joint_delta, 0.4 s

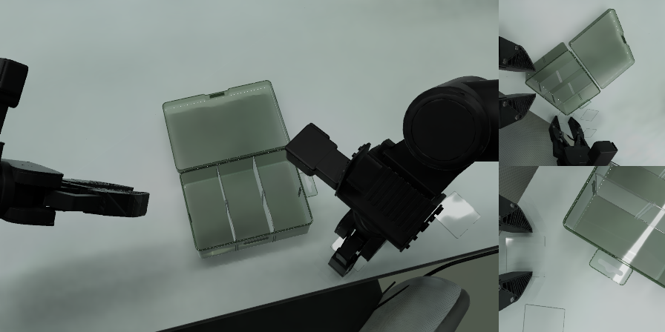R joints -74 -46 106 -101 -122 49 -44, 331 -180 10, 0 0 -100, 53 -85 0, 49. L joints -72 55 -82 -97 98 54 -14, 415 93 160, 0 -70 -71, -58 -58 57, 29. Camera 149 19 845, 37 -9 -93, -24 -97 0

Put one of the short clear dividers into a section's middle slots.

R481470492453476500470487 L500500500500500500500499
